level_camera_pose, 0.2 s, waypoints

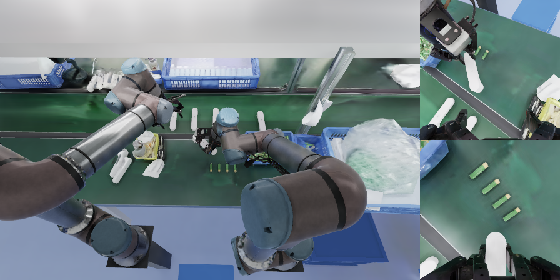R -5 909 542, -21 97 16, -63 -1 -78, 31. L -177 782 603, 30 95 -5, -83 24 -50, 88. Camera 1010, -1 84 55, 100 1 0
R499727385479597516437499422031 L456696401530595495417524450088

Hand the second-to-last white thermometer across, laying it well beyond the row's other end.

R499727385480597516436500423000 L476718401538589474430509429088
